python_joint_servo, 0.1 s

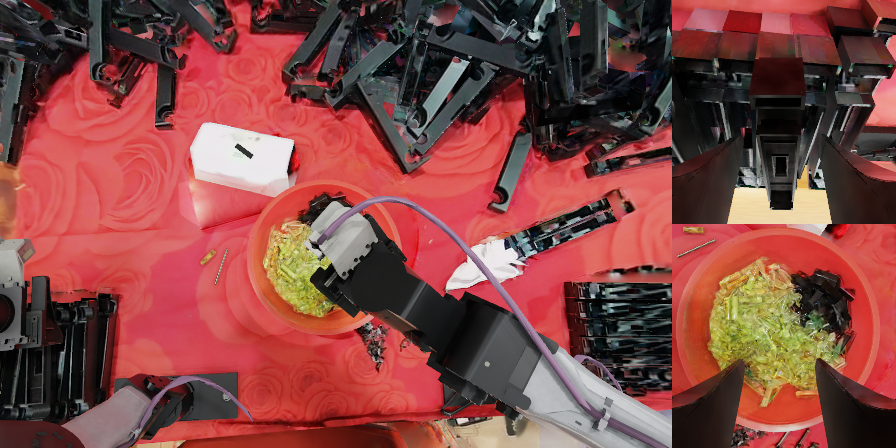R joints 56 68 57 -29 8 6, 203 -13 189, 53 55 -64, 72 -69 0, 53. L joints 51 86 61 -66 0 48, 118 471 86, -1 -1 -100, 5 -100 1, 57. Camera 148 1 784, 18 -1 -98, -5 -100 0
right.servo_j([0.971, 1.184, 0.993, -0.509, 0.132, 0.107])
right.gripper.move(0.053)
left.servo_j([0.896, 1.505, 1.065, -1.146, -0.003, 0.843])
left.gripper.move(0.057)

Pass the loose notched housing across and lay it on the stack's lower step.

right.gripper.move(0.054)
left.servo_j([0.888, 1.490, 1.219, -1.293, -0.011, 0.827])
left.gripper.move(0.058)
